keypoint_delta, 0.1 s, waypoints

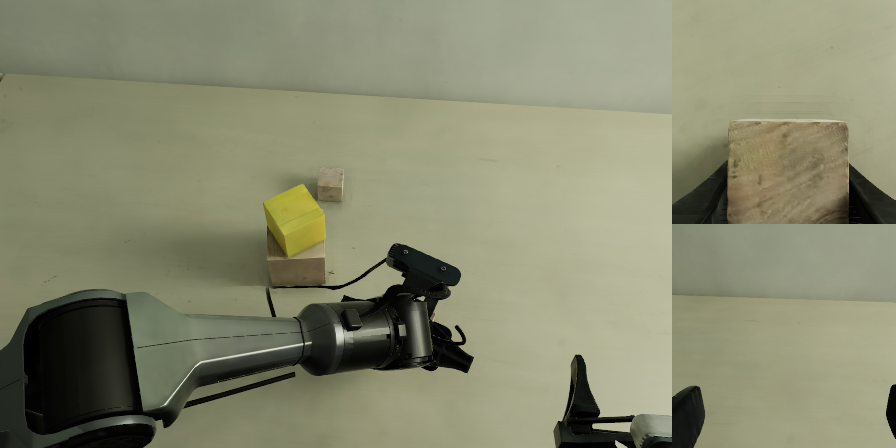R 286 503 160, 14 22 97, 99 -8 -13, 100. L 92 653 264, 16 92 36, 89 2 -45, 49. Camera 702, 0 83 55, 100 0 0

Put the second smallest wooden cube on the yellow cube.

R500500500 L435416529491486528570488498
